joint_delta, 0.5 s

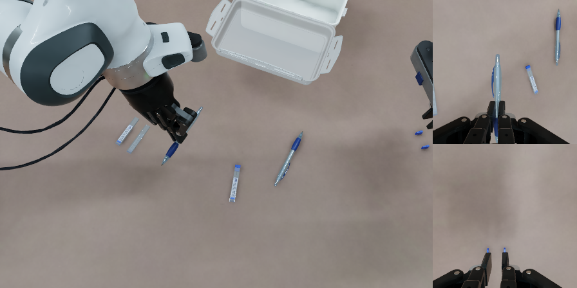R joints 42 -4 -26 -155 3 152 -89, 393 -414 90, 2 5 -100, 98 19 3, 17. L joints -4 23 -45 -128 -3 151 -13, 345 57 111, -14 -29 -95, -50 -81 32, 8. Camera 0 -3 799, 43 -1 -90, 0 -100 1

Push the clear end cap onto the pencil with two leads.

R488630509537597556414499 L309559689620732390298497
